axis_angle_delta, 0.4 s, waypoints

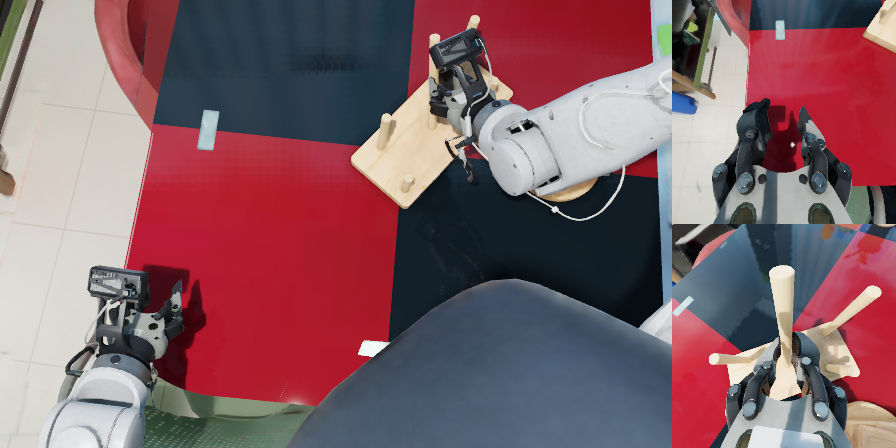R 485 -394 135, 85 -10 -52, -14 -99 -4, 14. L 458 141 130, 60 -56 -57, -68 -73 0, 35. Camera 192 19 997, 22 -16 -96, -59 -81 0

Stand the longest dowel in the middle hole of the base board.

right position: -1.7 0.3 -0.2; rotation: -0.15 -0.99 -0.06 7.2; gripper: 0.0
left position: 0.0 0.0 0.0; gripper: 3.6
